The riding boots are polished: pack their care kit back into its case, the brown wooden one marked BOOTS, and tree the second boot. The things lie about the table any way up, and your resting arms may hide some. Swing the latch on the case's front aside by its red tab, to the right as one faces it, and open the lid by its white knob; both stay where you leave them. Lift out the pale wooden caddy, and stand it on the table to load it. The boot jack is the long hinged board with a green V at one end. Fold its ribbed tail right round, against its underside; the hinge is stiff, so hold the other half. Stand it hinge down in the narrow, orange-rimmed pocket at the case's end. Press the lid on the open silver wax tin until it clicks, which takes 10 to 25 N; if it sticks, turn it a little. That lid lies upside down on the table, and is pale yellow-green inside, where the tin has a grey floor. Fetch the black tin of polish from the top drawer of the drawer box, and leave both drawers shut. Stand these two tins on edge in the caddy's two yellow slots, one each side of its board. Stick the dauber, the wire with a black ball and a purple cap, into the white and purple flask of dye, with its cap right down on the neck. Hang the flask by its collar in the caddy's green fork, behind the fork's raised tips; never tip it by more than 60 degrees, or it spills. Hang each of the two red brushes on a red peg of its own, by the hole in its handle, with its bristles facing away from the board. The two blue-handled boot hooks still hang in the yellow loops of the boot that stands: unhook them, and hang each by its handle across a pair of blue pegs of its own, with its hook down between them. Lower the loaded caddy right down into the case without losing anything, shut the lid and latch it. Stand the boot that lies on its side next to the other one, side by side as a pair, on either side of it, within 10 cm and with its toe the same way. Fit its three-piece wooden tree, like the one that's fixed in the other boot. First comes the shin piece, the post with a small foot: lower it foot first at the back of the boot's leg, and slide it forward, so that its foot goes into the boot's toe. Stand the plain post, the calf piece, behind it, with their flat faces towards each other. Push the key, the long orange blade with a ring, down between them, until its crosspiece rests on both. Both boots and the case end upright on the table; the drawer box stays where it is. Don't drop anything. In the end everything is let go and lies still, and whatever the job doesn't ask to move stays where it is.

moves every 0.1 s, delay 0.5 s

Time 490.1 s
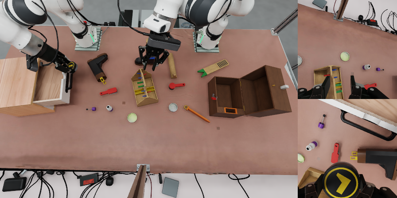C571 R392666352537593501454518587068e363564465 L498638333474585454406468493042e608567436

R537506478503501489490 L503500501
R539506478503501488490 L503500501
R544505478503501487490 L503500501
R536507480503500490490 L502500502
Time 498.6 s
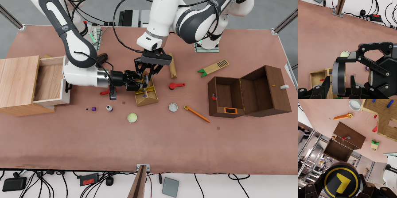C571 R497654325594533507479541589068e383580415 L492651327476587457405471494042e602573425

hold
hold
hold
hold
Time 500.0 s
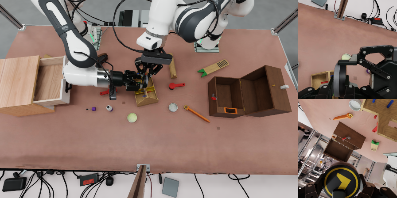C571 R497654325594533507479541589068e383580415 L493650326478586454404472492023e602573425

L500500501
L500500501
L500500501
L500500500
L500500501
L500500500
R501500500500500499520 L500500500
R501500500500500499520 L500500501
R501500500500500499520 L500500500
R501500499500500499514 L500500500
R500502499 L502500498
R500502499 L502499498
R500503499 L502499498
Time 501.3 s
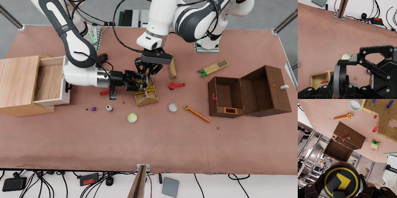C571 R497654325594533507479541589071e383580415 L493650326478586454404472492023e602573425

R500503499 L502499498
R500503499 L502499498
R500503499 L502499498
R499502499 L501499499
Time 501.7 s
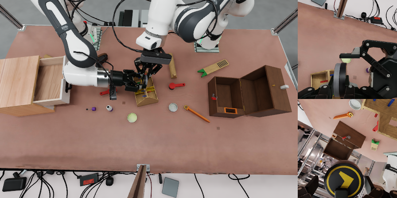C571 R497653326594532507479542588088e383580415 L493651327478586455404472493023e602573425

R499501500
hold
hold
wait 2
R489496500
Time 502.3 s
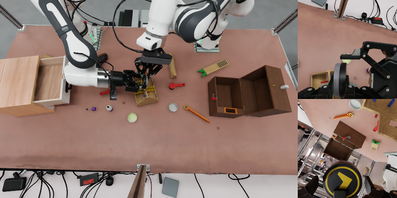C571 R497654325595532507479542589088e383580415 L493651326478586455404472492022e602573425

R478492499
R464487499
R454484500
R458485504
R461487508499499503500 L502492502501497503490
R466490511499499504500 L504485503503494506490
R476495513499498505500 L508477506505489510490
R483499513499498505500 L513471510508486514490
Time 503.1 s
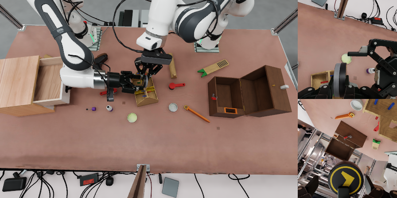C571 R492652323595530507481542589088e381580415 L493650326478586455404472492022e602573425

R489501512500498505500 L518473515511483516490
R492503511500499505500 L523479518512482517490
R493503510500499504500 L526488521513481517490
R493503510500499504500 L526495523513481518490
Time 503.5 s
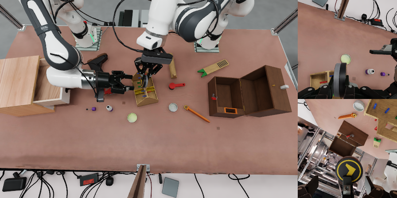C571 R483648321596528506482542589088e377578417 L493649326478586454405470491022e602573425

R494501509500499504500 L526500523513480518490
R495499506500500503500 L526504522513480518490
R497498503 L527507522513480517490
R500499501 L527508521513480517490
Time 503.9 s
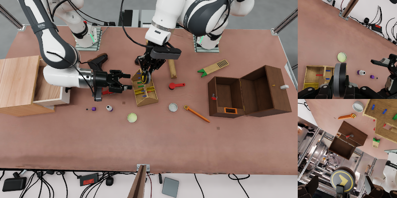C571 R481647322596529506482543589088e376576418 L496640327472586458414458471022e606570430

R502501500 L528511520513480517490
R503503499 L528512519513479517490
R503503498 L528515519514479516490
R502502497 L528517518514479515490
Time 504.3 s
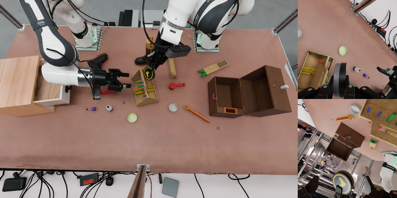C571 R479648324595531507480543588088e376575420 L501639331466586463427451453022e609567437

R501502496 L527519518515479515490
R501502496 L526521518515479515490
R501502496 L525525517515479515490
R502501497 L523527517515479514490
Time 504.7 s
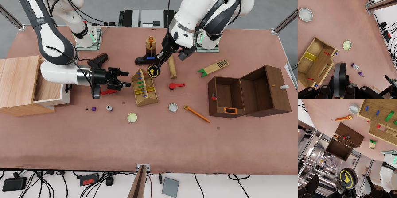C571 R479647325594532507479542588088e376575421 L506642336459586468445449434022e612565443

R502501497 L521532517516479514490
R502501498 L519535518516480513490
R502501498 L516539516516480513490
R502501498 L514542515515481512490
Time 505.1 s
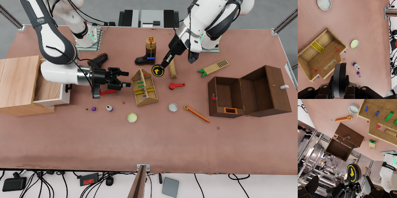C571 R479647325594532507480542588088e376575421 L513650341452584474468457416022e614564448

R501500498 L510533510511486509490
R501500498 L507537506510488507490
R501499498 L503541503510488507490
R501498498 L501547502510488508490
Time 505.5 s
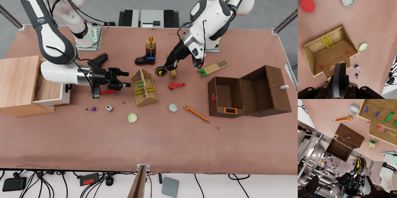C571 R479647325594533506480542588088e376575421 L518660346447582480491470405022e615564449

R501498498 L499553501509489507490
R501499499 L497555500508491505490
L495556498507491504490
L494541496505493503490
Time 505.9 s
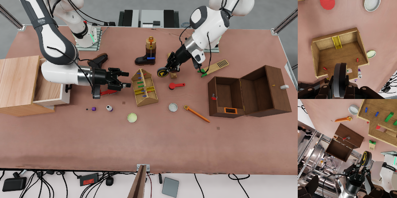C571 R479648325594533506480542589088e376575421 L521670350443580483507484402022e614564447

L491540494503494503490
L488541493501495502490
L486546493500496502490
L488538494500497501490
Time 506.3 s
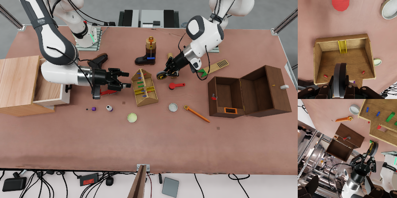C571 R479647324594532506480542588088e376575421 L521684352439578486516495401022e611566440

L480535492
L473530489
L477521490
L475517491
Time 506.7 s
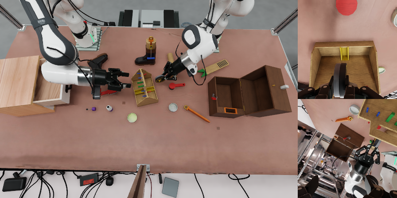C571 R479648324594532506480542589088e376575421 L519695352438577487520499402022e607569431

L476513491
L482509493
L483510494
L485512495500497500490
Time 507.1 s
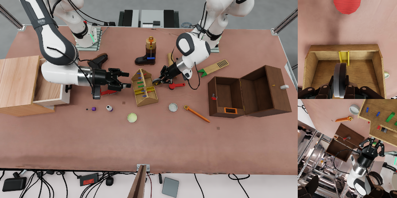C571 R479648324594532506480542588088e376575421 L514704350437577487520500402022e603574422

L487514495500497499490
L490513496500497499490
L494514497500497499490
L498515498501497499490
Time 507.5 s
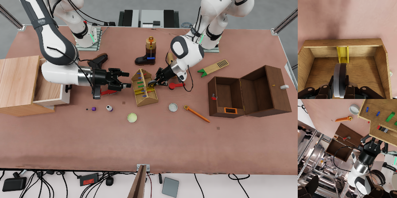C571 R479648324594532506480542588088e376575421 L507706349437576487520500402022e599577418

L500516499500497499490
L501516499500497499490
L501516499
L501514499
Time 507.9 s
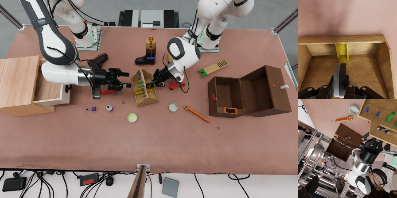C571 R479648324594532506480542588088e376575421 L503708347437576487520500402022e597580415

L501511499
L501509500
L502507500
L502506500
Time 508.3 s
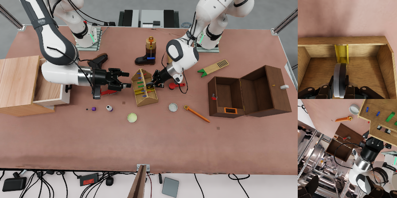C571 R479648324594532506480542588088e376575421 L502711347437577487520500402022e596582413

L501505501
L500504501
L500502500
hold
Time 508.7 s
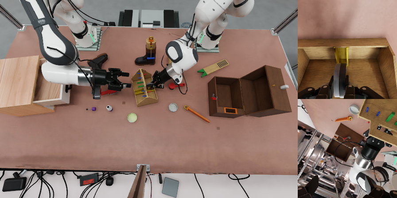C571 R479648324594532506480542588088e376575421 L502712347437577487521500402022e595583412

hold
hold
hold
hold
